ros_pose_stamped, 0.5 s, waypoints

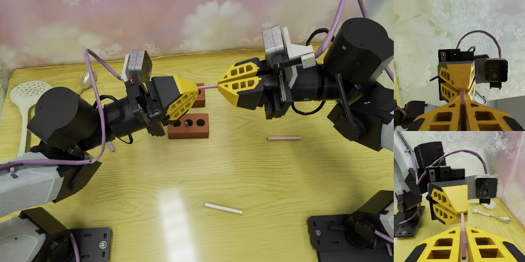R 205 -20 275, 3 100 -3, 100 -3 3, 4. L 203 35 266, 29 -94 17, -3 17 98, 3. Camera -44 45 634, 43 -4 -90, -5 -100 2
right_pose: {position: {x: 0.2048, y: -0.0200, z: 0.2749}, orientation: {x: -0.507, y: -0.509, z: -0.506, w: 0.477}}
right_gripper: {position: 0.0036}
left_pose: {position: {x: 0.2032, y: 0.0352, z: 0.2657}, orientation: {x: 0.635, y: 0.102, z: 0.103, w: 0.759}}
left_gripper: {position: 0.0032}

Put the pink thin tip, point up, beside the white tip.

right_pose: {position: {x: 0.2047, y: -0.0200, z: 0.2750}, orientation: {x: -0.507, y: -0.509, z: -0.506, w: 0.477}}
right_gripper: {position: 0.0255}
left_pose: {position: {x: 0.2037, y: 0.0355, z: 0.2649}, orientation: {x: 0.637, y: 0.102, z: 0.103, w: 0.757}}
left_gripper: {position: 0.0000}
